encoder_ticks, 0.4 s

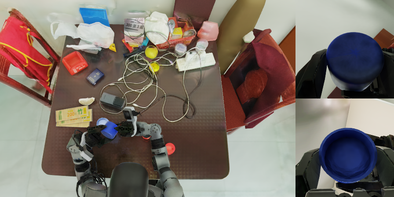R joints -67 9 -7 29 86 72 47, 243 105 320, -17 66 74, 16 75 -64, 56. L joints -27 29 26 -25 -34 -15 -64, 227 110 325, 24 -85 47, -42 -53 -74, 53. Camera 76 -40 1108, 35 2 -94, 6 -100 0
1290,2149,1973,2380,3021,2866,2586,56,1737,2379,2340,1759,1659,1880,1322,53

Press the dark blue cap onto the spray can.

1290,2150,1973,2380,3022,2866,2588,20,1736,2381,2341,1758,1659,1884,1322,13
